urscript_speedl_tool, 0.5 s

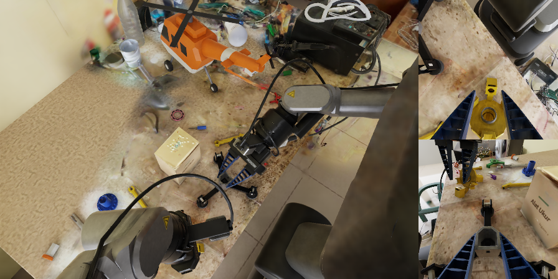R 45 680 247, -66 50 -57, -65 1 76, 34. L -36 667 77, 32 95 6, 26 -3 -96, 40. Camera 733, 0 88 48, 100 0 0

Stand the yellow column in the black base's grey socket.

speedl(in_tool([-0.001, -0.001, 0.001, 0.00, 0.00, 0.00]), a=5) # right
rq_move(255) # right
speedl(in_tool([-0.014, 0.008, 0.011, -0.03, -0.20, 0.20]), a=5) # left
rq_move(157) # left
